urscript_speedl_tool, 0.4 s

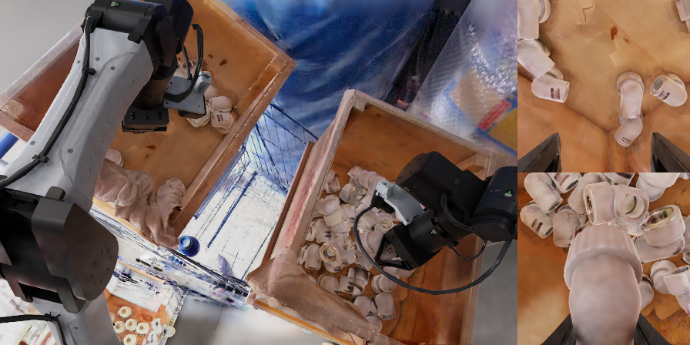R 230 635 134, -37 92 -15, 78 39 49, 32. L -202 525 352, -40 90 19, 15 26 -95, 58. Camera 704, 1 91 42, 100 -1 0

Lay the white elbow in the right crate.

speedl(in_tool([-0.014, 0.007, 0.073, -0.09, -0.13, 0.12]), a=5) # right
rq_move(200) # right
speedl(in_tool([-0.046, 0.010, 0.101, -0.18, -0.29, 0.00]), a=5) # left
rq_move(103) # left
